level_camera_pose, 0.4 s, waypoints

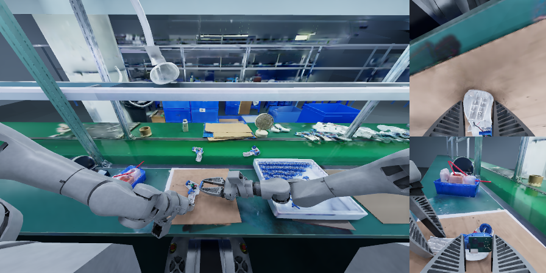R -2 544 373, -90 33 29, 29 -6 96, 40. L -78 592 304, 24 86 45, -91 3 42, 41. Base. Camera 617, 0 55 84, 100 0 0
R499636343410533529529494596040 L481648326524586545409503542041 B500500500

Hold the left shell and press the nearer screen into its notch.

R496643342410530531532496595035 L481648326524586545409503542035
